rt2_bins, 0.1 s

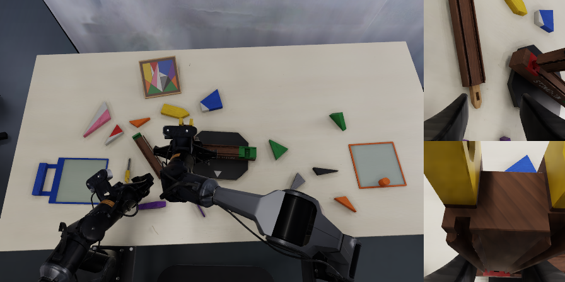R 316 69 138, 71 -8 -70, -10 -100 1, 34. L 206 196 128, 65 -33 -69, 24 -77 59, 42. Camera 7 6 907, 37 0 -93, -3 -100 -1

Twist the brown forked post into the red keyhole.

0 128 128 126 128 128 128 255 128 128 128 128 128 128 146
